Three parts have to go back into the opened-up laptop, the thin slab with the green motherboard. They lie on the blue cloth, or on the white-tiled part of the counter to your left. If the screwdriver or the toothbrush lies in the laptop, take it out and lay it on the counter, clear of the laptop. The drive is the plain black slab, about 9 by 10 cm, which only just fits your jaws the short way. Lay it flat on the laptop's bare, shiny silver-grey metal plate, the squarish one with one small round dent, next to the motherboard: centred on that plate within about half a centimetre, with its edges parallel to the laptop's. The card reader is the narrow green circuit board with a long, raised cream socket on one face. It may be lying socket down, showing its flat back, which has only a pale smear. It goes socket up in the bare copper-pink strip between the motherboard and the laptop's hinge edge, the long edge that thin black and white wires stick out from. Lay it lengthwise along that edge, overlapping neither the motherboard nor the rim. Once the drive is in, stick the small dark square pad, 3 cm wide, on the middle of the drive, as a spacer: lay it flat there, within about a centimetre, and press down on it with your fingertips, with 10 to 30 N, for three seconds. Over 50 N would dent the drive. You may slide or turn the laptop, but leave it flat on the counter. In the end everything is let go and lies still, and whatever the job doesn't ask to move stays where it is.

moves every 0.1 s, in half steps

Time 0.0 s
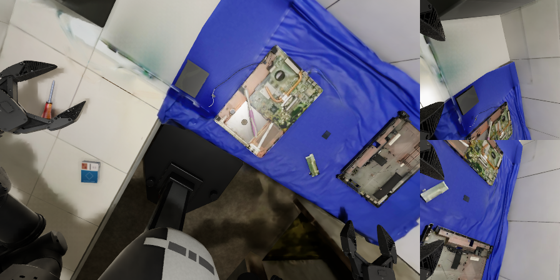C605 R615625160515559580598503480093e529615097 L418621259568558544554501416093e384604150

R500500507e501500502
R499498530503498501500e505500504
R497494563506494498500e511500509
R489492594509490496500e517500515
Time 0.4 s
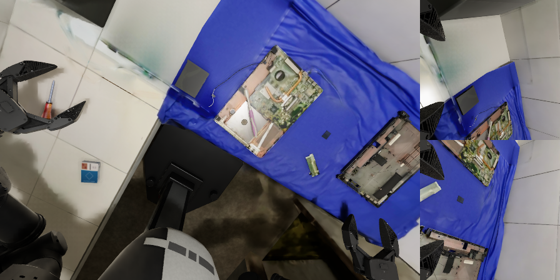C605 R615625169514556581598502482093e531615098 L418621259568558544554501416093e384604150

R479494618511488498500e521500520
R465496637510484500500e526498524
R448498651508482502500e530498526
R430502657507482503500e530496526
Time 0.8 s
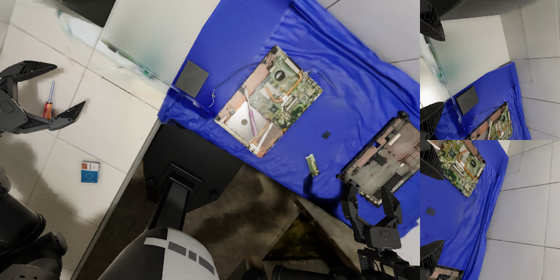C605 R608624196506551586600503491093e535615102 L418621259568558544554501416093e384604150

R409512657503482505500e528496527
R391524649499480506500e529494529
R375536636495478503500e528494527
R364550617489480502500e527492525
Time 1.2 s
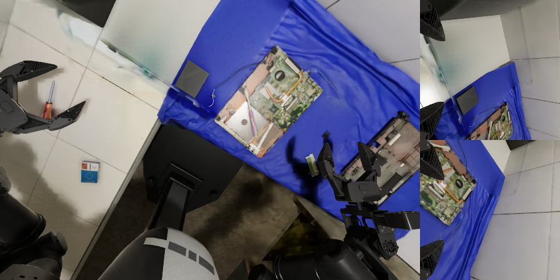C605 R586630225494552585600507503093e541614108 L418621259568558544554501416093e384604150

R356564594484480501500e526492524
R355574568481480496500e525492522
R361582541479482495500e522492519
R369588517477482494500e520492515
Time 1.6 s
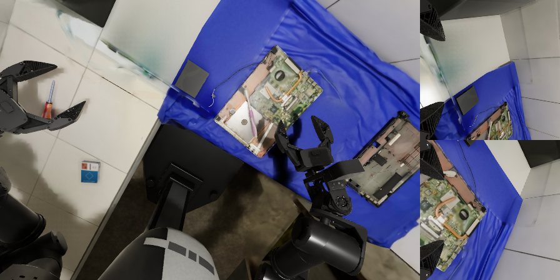C605 R558646237486563576599506513093e545612112 L418621259568558544554501416093e384604150

R384588497474484491500e520492515
R402582484478484489500e518492512
R421572476480486489500e514494507
R441564470483490490500e512494507
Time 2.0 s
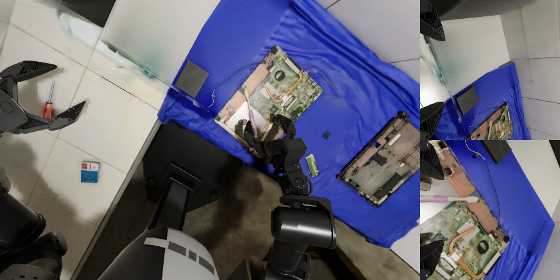C605 R541661235485574565598502521093e548611114 L418621259568558544554501416093e384604150

R457544476487492492500e508496504
R477528484492494496500e505498504
R492510496e504498502
hold
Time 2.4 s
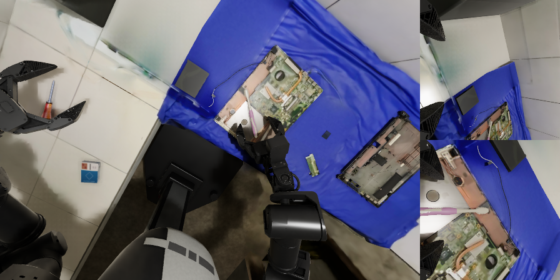C605 R535667231485579560597500525093e549611114 L418621259568558544554501416093e384604150

hold
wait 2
R503514498e505498497
R504540492500498500500e511496488
R507550486e513494484
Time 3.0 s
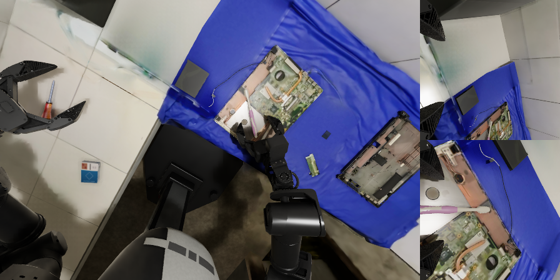C605 R536671231485578561597499526093e551610113 L418621259568558544554501416093e384604150

R504534485e506498491
R500510493
hold
hold
hold
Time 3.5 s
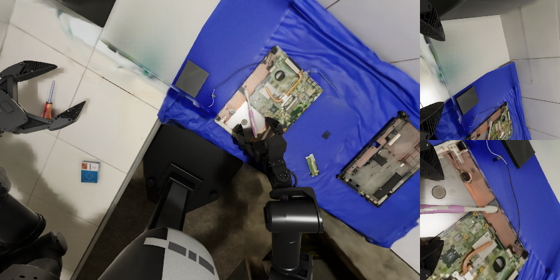C605 R537674230485579560597499526093e551610112 L418621259568558544554501416093e384604150

R497500499500498500460
R497500499500498500460
R500500500500500500460
R503500501500500500460
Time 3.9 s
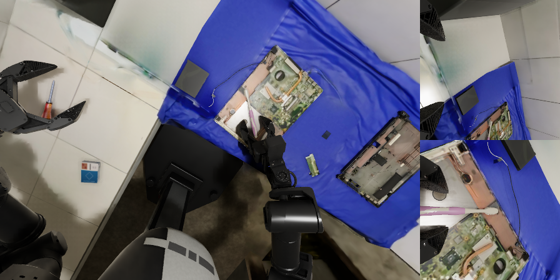C605 R536674230484579560596500526050e551610112 L418621259568558544554501416093e384604150

R503498501500500500460
R503498501500500500460
R501500502500500500469
R502498503500500500484
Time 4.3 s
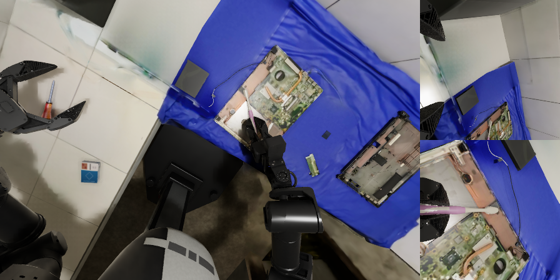C605 R536674230484579560596500526012e552610112 L418621259568558544554501416093e384604150

R502498503500500500488
R501500502500500500488
R500500500500500500488
R500464500
R500430500
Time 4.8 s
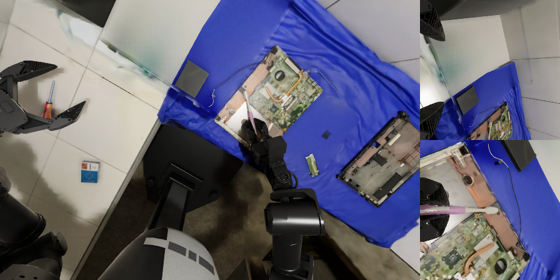C605 R536671228484580558596500527013e552609112 L418621259568558544554501416093e384604150

R502404511
R504404509
R500440510
R501474512
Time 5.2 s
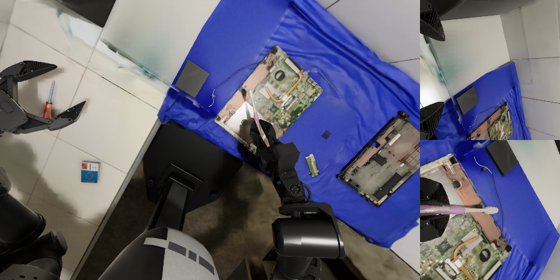C605 R536657230484579559596500526013e554608115 L418621259568558544554501416093e384604150

hold
hold
hold
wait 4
R522504504500506500490e499500498
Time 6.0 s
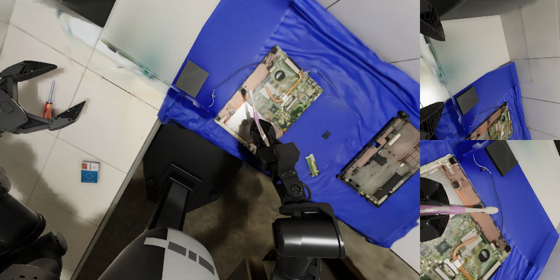C605 R537656230484579560597500526013e554608116 L418621259568558544554501416093e384604150

R583516511499520498490e505498497
R662528513501538497490e510496493
R729540499501552497490e515492490
R773550467499562498490e519490485
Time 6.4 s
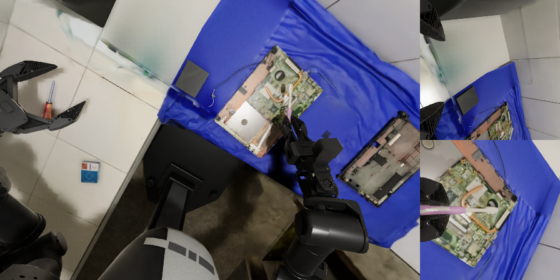C605 R571662232502578563600499498013e556607115 L418621259568558544554501416093e384604150

R783554433497566499490e519490485
R767552405498566501490e517490486
R728546390498560501490e514492485
R668540395499546503490e513494487
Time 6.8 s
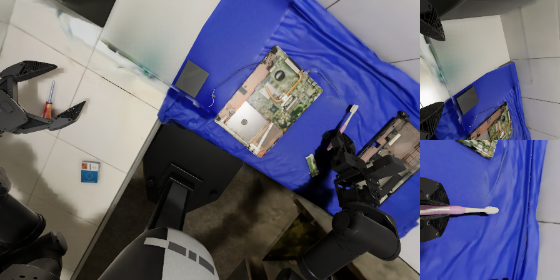C605 R617670216526578557592499460013e559606113 L418621259568558544554501416093e384604150

R599526428499528503490e508496490
R540514466498512501490e504498495
R510502493
hold
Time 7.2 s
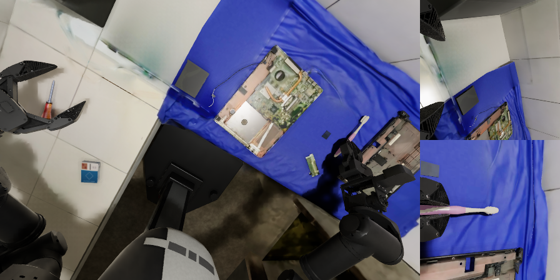C605 R630674208532579553586500449013e559605111 L418621259568558544554501416093e384604150

hold
hold
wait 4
R500508500e499500498
R500524500e498502501
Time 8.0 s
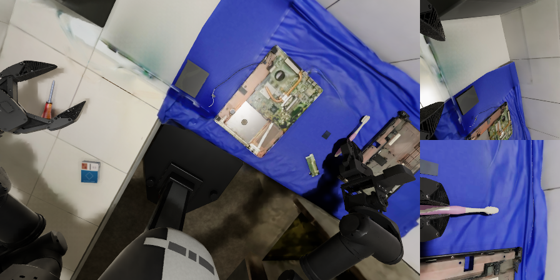C605 R630674208532578553586499449013e560605111 L418621259568558544554501416093e384604150

R499530498e497502502
R496518498e497502502
R496506501
R497502502
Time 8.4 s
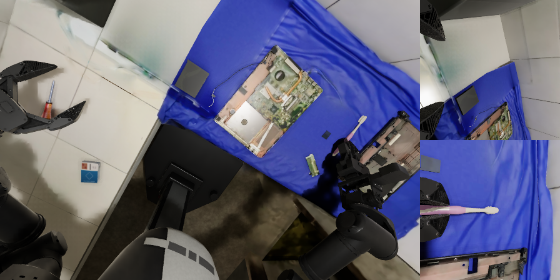C605 R630677207532579553586499449013e559605112 L418621259568558544554501416093e384604150

hold
R496502501
R497500502
hold
R497500502
R496500501
R497500502
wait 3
R497502499500498500538
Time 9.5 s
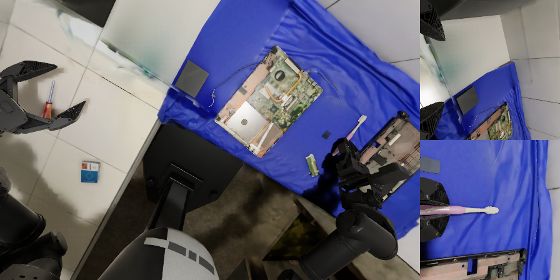C605 R630677208532579553586500449015e559605112 L418621259568558544554501416093e384604150

R499502498500498500538
R501502497500500500532
R502502496500500500514
R502502496
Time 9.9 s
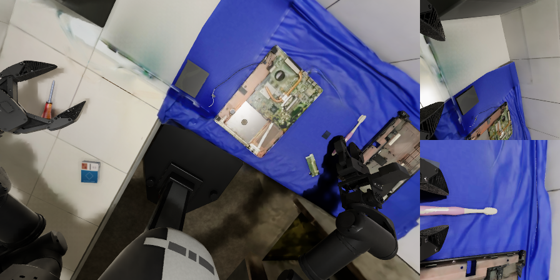C605 R630677208531578554586500449049e559605112 L418621259568558544554501416093e384604150

R501504494
R501502494
R501502494
R502458496
R502412496
R509424503
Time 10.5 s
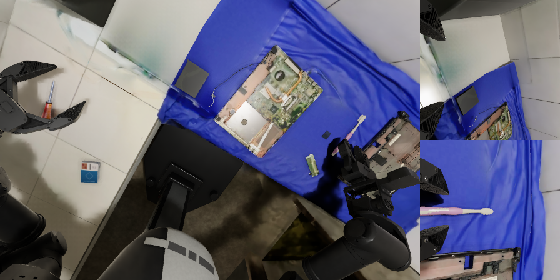C605 R629670207530580552586500450050e560604111 L418621259568558544554501416093e384604150

R508468504
hold
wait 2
R501500497499496498500e504498492
R504494495502484492500e516488470
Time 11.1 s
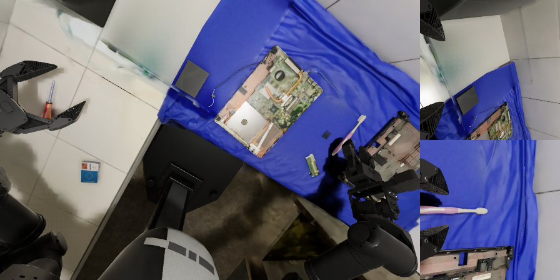C605 R630665208531578555588499452050e562603108 L418621259568558544554501416093e384604150

R499490488503464486500e530474441
R478502471497446485500e542456420
R449518450489434488500e548440411
R417536424481426494500e548428411
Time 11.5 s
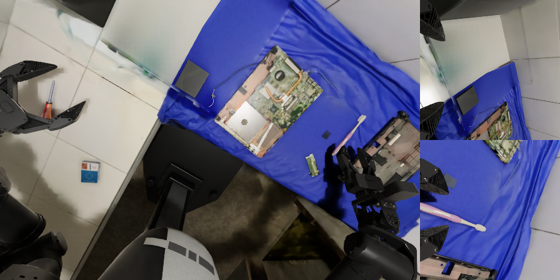C605 R623665203512576563599491491050e570594094 L418621259568558544554501416093e384604150

R396550397474424501500e544420422
R391554376471430508500e536422436
R410544379475444510500e526434453
R444530415483466507500e515458473
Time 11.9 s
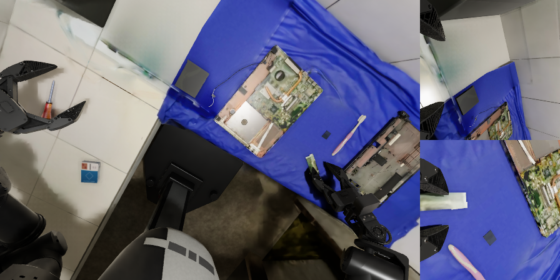C605 R603673182482585549593498536050e577580082 L418621259568558544554501416093e384604150

R479514461491488501500e505484489
R493504490
hold
hold
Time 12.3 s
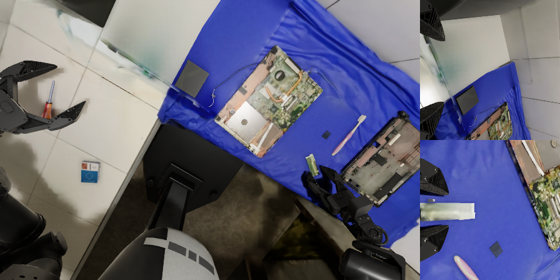C605 R601674179480586547592500539050e577579081 L418621259568558544554501416093e384604150

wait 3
R505508497e497506502
R507522493e492516503
R505528489e489520505
R500518493e494512502
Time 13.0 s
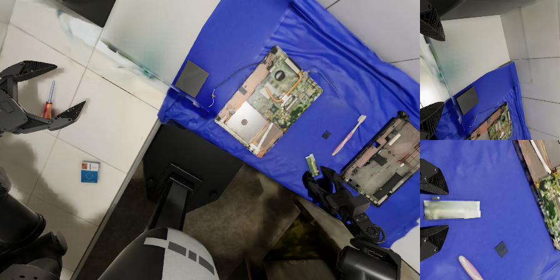C605 R602677178481587546592499540050e576581081 L418621259568558544554501416093e384604150

R499506498
hold
hold
hold
R498500501501502502460
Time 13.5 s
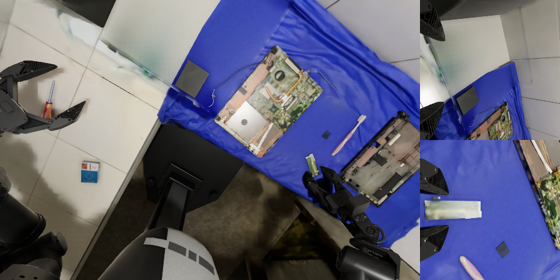C605 R602678177481587546592499539045e576581081 L418621259568558544554501416093e384604150

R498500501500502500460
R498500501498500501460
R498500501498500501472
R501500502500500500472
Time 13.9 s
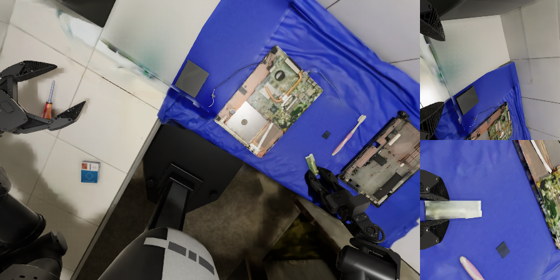C605 R602678177481587546592500539028e576580081 L418621259568558544554501416093e384604150

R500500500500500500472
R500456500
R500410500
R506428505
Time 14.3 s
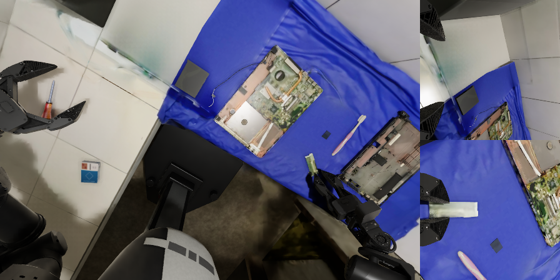C605 R602668178481587546592500539012e578576079 L418621259568558544554501416093e384604150

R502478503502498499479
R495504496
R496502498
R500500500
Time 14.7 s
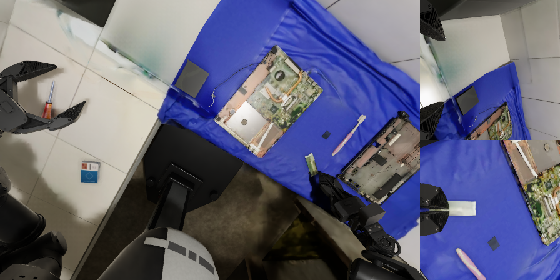C605 R602667178481587546592500539000e579574078 L418621259568558544554501416093e384604150

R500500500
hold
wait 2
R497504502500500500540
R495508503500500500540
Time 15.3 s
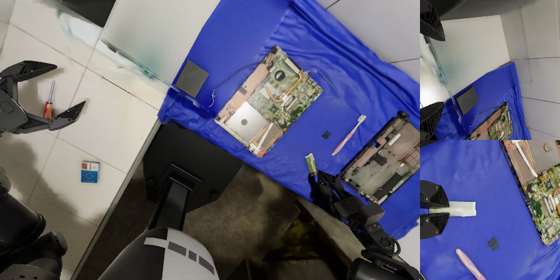C605 R602667178480587546592500539017e578575078 L418621259568558544554501416093e384604150

R495510503500500500539
R498508504500502500521
R498508504502502499509
R497508502
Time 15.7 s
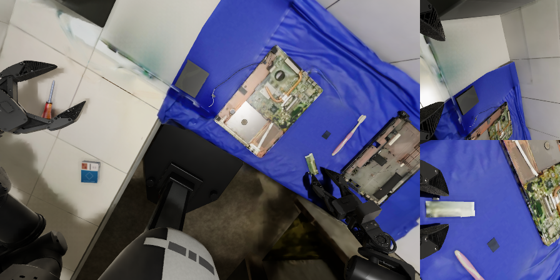C605 R601669178481586547592499538046e578576079 L418621259568558544554501416093e384604150

R496508501
R498508501
R500510500
R500508500
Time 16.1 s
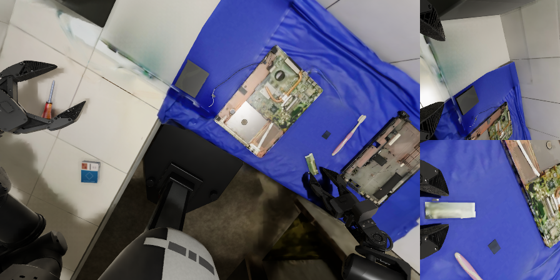C605 R601670178481586547592499538046e577577079 L418621259568558544554501416093e384604150

R500508500
R501508502
R503510501
R501508502
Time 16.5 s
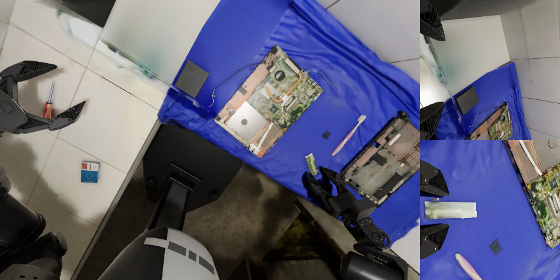C605 R601672178481586547592499538046e577578079 L418621259568558544554501416093e384604150

hold
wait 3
R500502500
R500506500
R499510498500502500500
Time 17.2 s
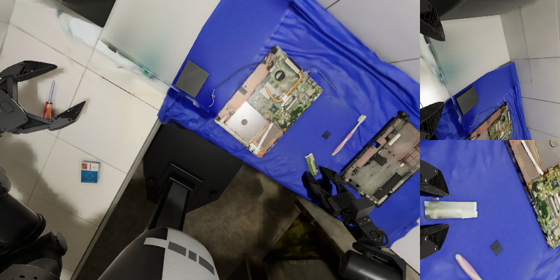C605 R601673179481586547592499538046e577579080 L418621259568558544554501416093e384604150

R499510498
R501510497
R501510497497502499500
R499508498
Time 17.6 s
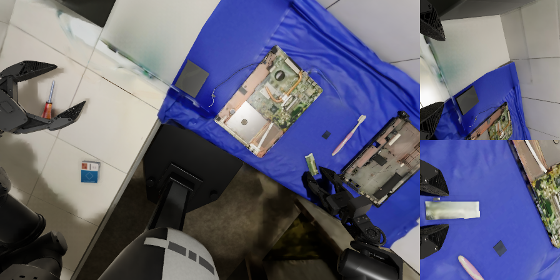C605 R601675178482587546593499537046e576580080 L418621259568558544554501416093e384604150

R499506503
R499508503
R500508500
R500508500
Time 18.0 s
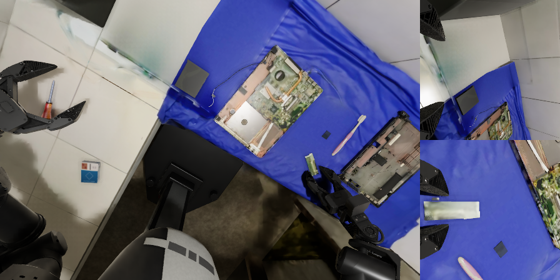C605 R601677178482587546593499537046e576581081 L418621259568558544554501416093e384604150

R500510500
R500510500
R500506500
R500504500
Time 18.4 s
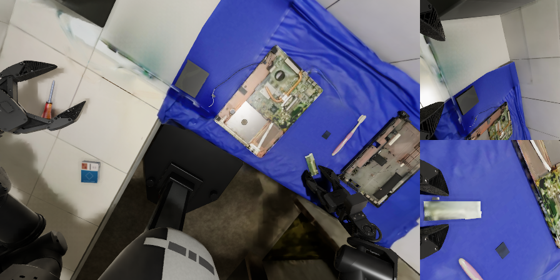C605 R601678178482587546593499537046e576582081 L418621259568558544554501416093e384604150

R500506500
R500508500
R500508500
R501508502
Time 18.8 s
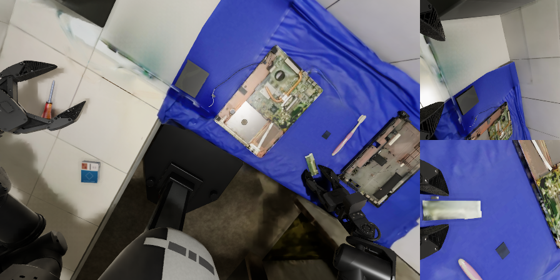C605 R601679179482587547593499537047e575582081 L418621259568558544554501416093e384604150

R500500500
R500500500
hold
hold
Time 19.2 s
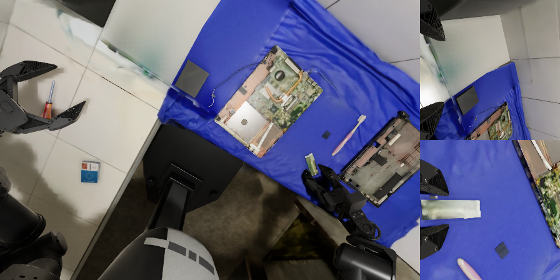C605 R601679179482587547593499537047e575583082 L418621259568558544554501416093e384604150

hold
hold
R500500500500500500460
R500500500500500500460
R498502497500500500462
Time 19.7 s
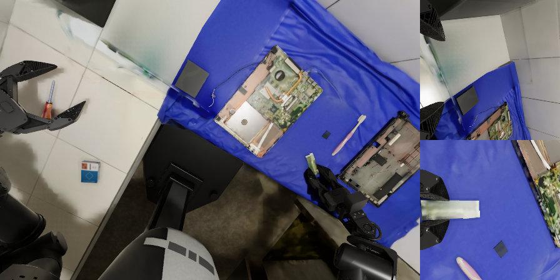C605 R601679179482586547593499537028e575582082 L418621259568558544554501416093e384604150

R499504496500500500472
R499504496500500500472
R499504496500500500472
R499460496
